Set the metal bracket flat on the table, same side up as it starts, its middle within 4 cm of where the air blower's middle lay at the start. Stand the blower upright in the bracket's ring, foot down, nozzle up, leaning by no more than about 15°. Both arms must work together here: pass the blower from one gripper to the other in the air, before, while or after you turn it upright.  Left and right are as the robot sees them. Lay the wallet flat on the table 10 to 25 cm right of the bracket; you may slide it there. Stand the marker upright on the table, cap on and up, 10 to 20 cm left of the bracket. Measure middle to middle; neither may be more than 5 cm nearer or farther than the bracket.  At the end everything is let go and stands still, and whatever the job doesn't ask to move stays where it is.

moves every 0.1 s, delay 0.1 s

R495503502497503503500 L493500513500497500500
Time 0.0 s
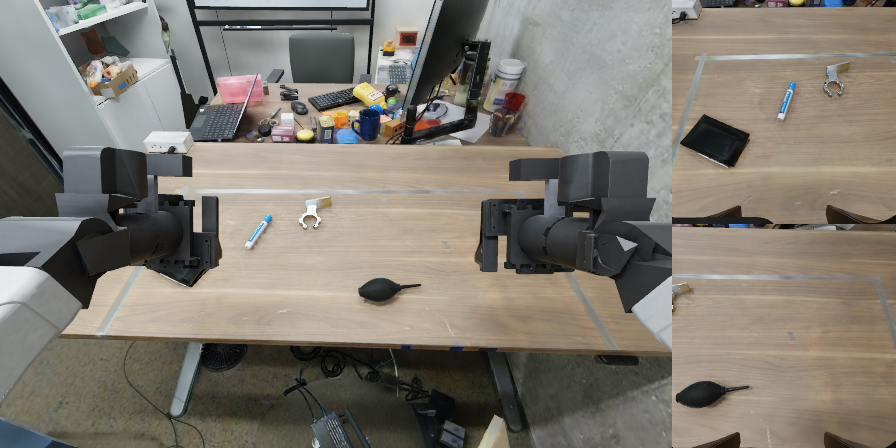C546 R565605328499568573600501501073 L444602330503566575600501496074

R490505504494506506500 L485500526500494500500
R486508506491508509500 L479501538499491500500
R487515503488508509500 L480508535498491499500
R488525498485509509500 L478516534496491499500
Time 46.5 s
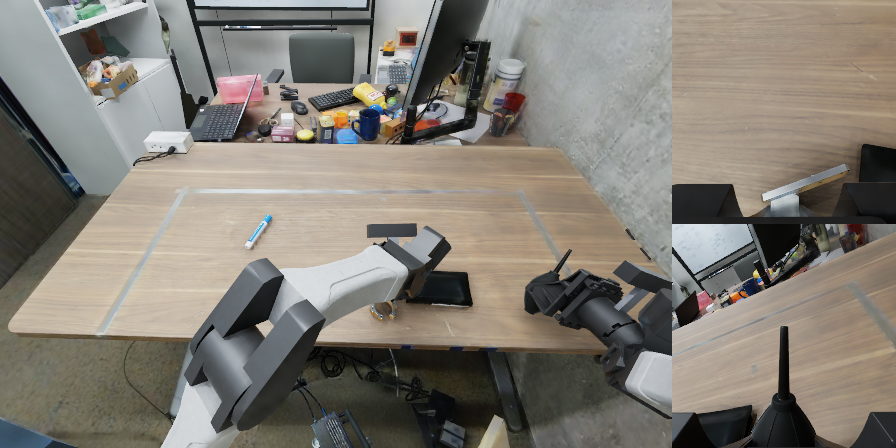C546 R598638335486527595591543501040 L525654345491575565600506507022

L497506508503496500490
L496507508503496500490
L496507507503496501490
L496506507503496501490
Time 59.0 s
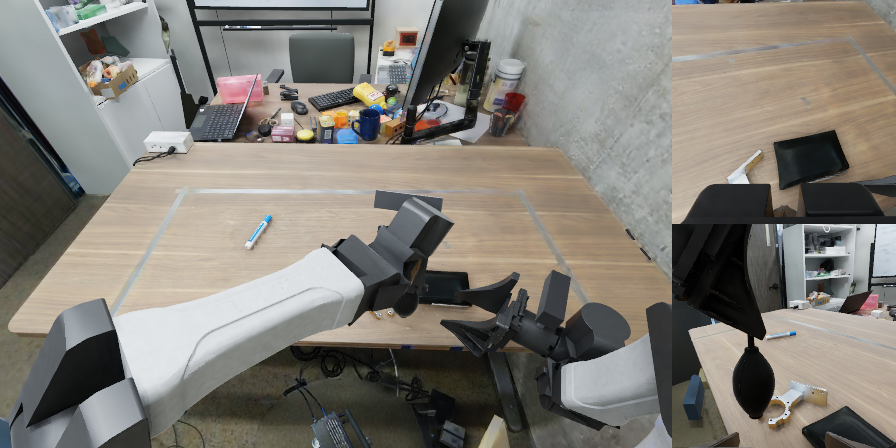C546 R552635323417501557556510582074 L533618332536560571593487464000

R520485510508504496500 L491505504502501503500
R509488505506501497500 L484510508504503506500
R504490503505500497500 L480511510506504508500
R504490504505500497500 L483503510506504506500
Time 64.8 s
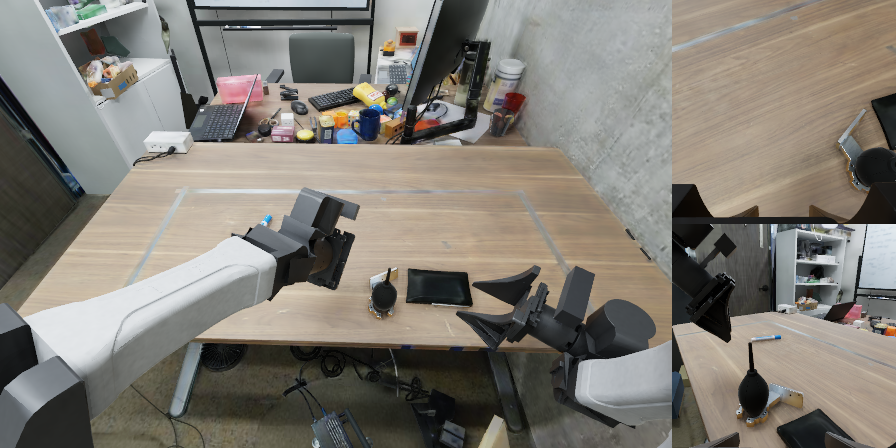C546 R559632325420500561561501580074 L493630341521574564592507461044

L477500511491504503500
L477498515492504502500
L475497523492503501500
L478497519494502501500
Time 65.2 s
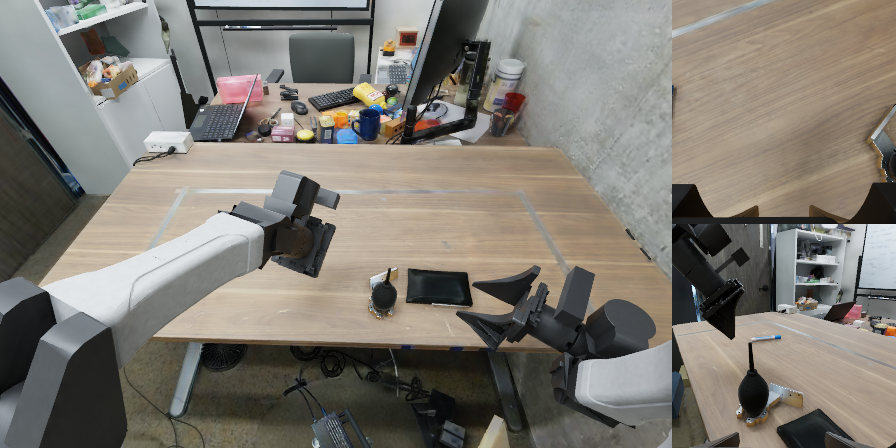C546 R559632325420500561561501580074 L484632347519580557592506460044

L478498519495502501500
L479498519495503501500
L478498526496503500500
L481497521497503500500
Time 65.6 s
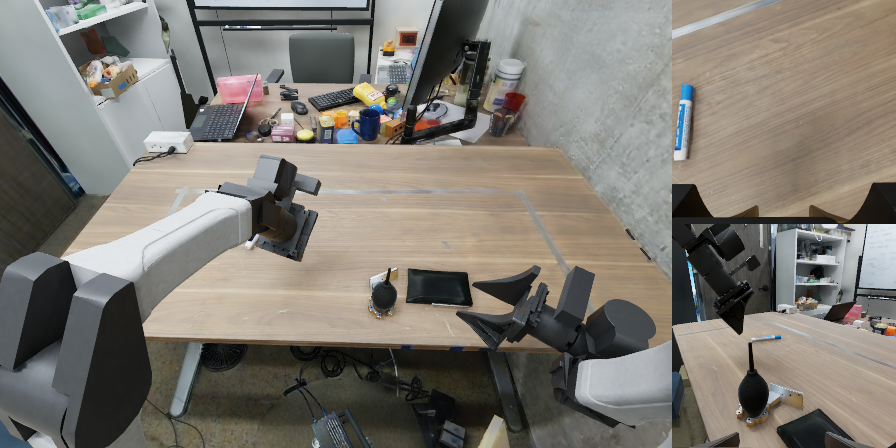C546 R559632325420500561561501580074 L476634355518583553592505462044

L478498521497502500500
L479499522497502500500
L478500528498502499500
L481499522
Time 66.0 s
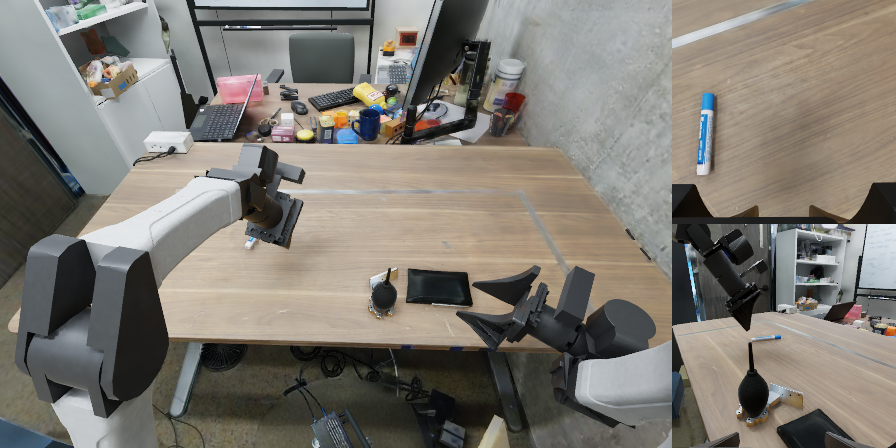C546 R559632325420500561561501580074 L468635364518584552593503463044

L478501520
L478501521499502499500
L476502527
L480502521
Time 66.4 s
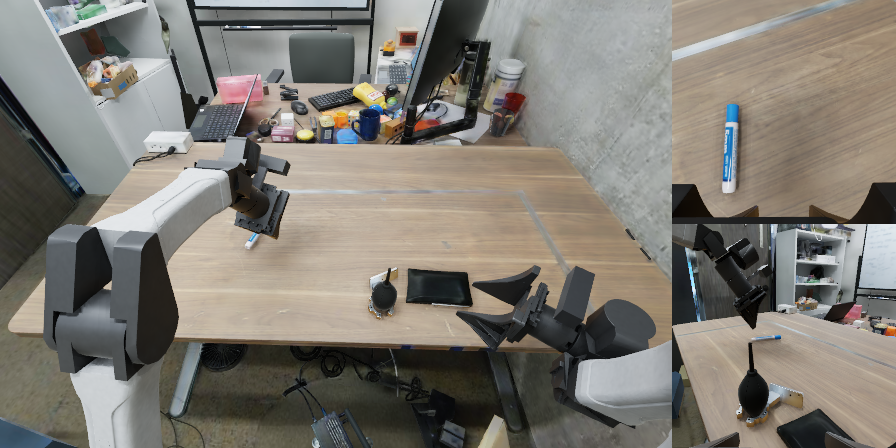C546 R559632325420500561561501580074 L460637373518584552593502464044

L478505519499501500500
L478506519499501500500
L477507524
L479512529503501500500
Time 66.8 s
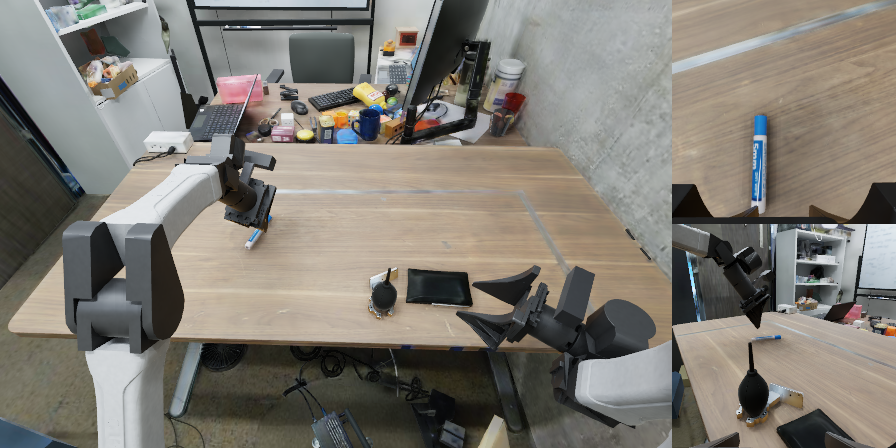C546 R559632325420500561561501580074 L453640380518583552594502465044

L484515529504501500500
L492512523504502500500
L503510525505503500500
L509506524505503499500
